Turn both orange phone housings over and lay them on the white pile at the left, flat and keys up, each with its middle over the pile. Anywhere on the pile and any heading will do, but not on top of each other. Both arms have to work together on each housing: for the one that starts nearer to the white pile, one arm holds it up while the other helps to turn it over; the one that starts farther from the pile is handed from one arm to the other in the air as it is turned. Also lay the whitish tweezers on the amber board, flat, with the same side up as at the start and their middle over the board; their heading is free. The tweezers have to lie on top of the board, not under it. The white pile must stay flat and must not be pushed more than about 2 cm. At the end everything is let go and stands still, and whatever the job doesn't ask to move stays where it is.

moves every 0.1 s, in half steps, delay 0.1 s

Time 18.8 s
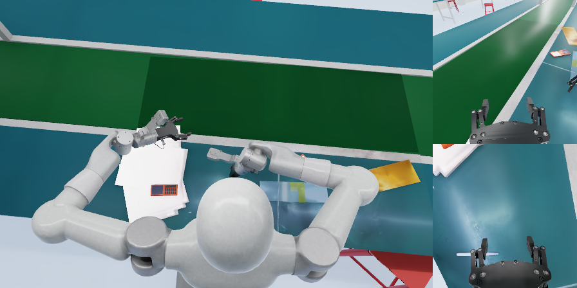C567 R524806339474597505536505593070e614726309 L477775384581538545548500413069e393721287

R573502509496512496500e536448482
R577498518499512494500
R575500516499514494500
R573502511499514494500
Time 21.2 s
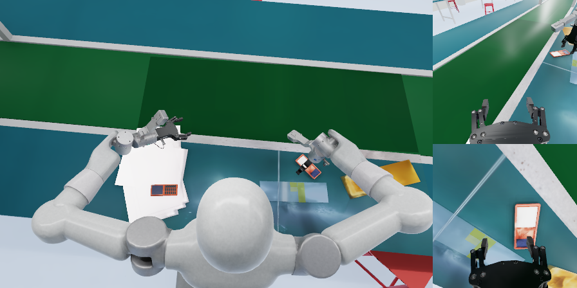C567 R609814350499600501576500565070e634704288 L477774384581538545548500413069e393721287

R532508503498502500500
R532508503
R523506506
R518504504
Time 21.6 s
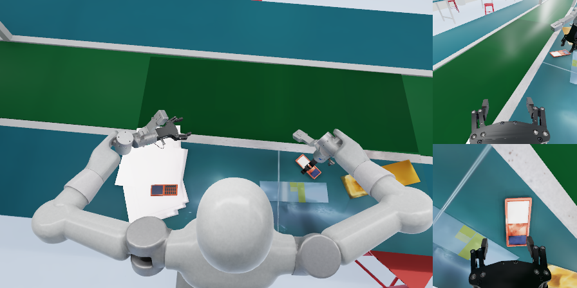C567 R615815351500600500577500564070e634704288 L477774384581538545548500413069e393721287

R516504502
R514504501
R514504503e505512492
R514504503e505512492
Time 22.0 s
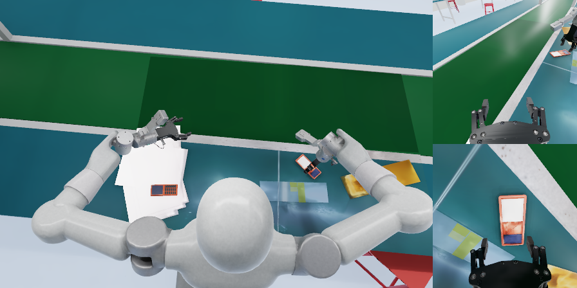C567 R618816352500600500577500564070e634704288 L477774384581538545548500413069e393721287

R512508497
R508506497
R502502498
hold
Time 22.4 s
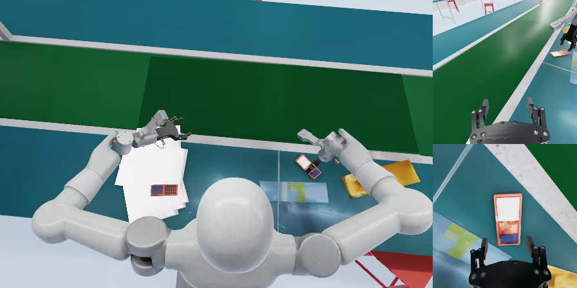C567 R620816352500600500577500564070e635705288 L477774384581538545548500413069e393721287

hold
R506518501
R510536501
R506544499
R502544498
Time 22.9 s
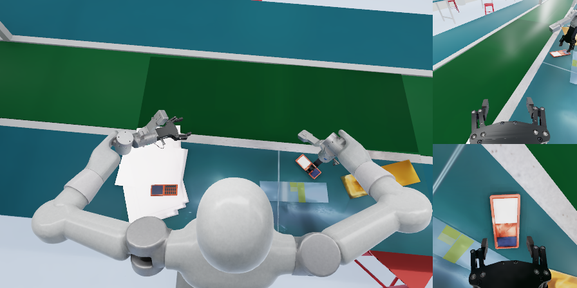C567 R621821353500600500577500564070e634707289 L477774384581538545548500413069e393721287

R498536498
R498530498
R498522500
R498516500
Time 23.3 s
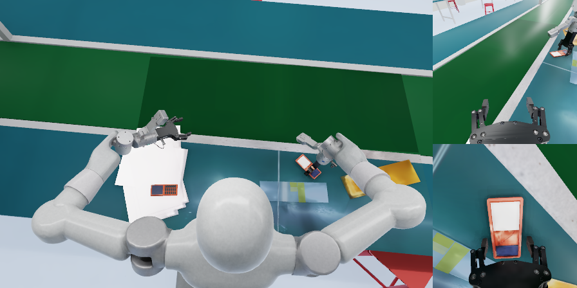C567 R622827352500600500577500564070e633710292 L477774384581538545548500413069e393721287

R496508502
R496502502
R498500502502498500468e503508494
R498500502502498500468e503508494
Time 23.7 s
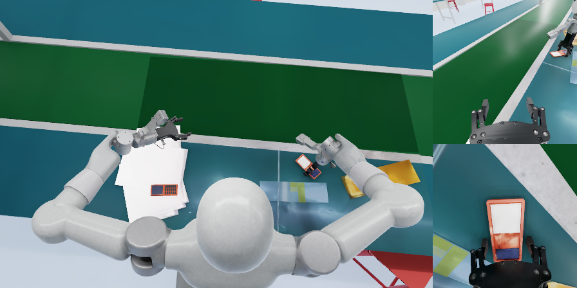C567 R622829353500600500577500564065e632711292 L477774384581538545548500413069e393721287

R498502496500502500478
R499502494498502500486
R499502494498500500486
R500502496498500500486
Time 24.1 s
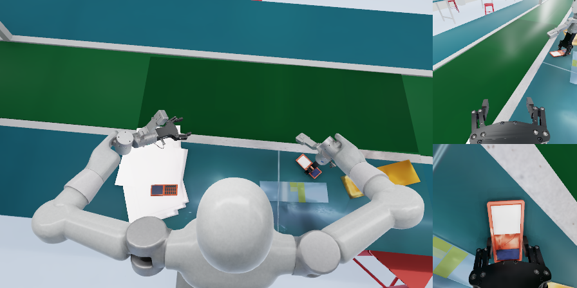C567 R621828353500600501577499564053e633711291 L477774384581538545548500413069e393721287

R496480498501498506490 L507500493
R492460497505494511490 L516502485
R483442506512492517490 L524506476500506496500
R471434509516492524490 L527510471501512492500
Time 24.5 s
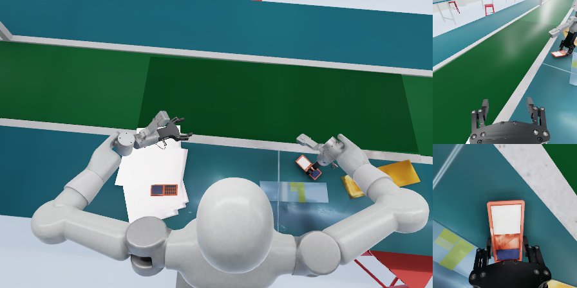C567 R619824351494600501575504567053e635709288 L479774383581537545548500412069e393721287

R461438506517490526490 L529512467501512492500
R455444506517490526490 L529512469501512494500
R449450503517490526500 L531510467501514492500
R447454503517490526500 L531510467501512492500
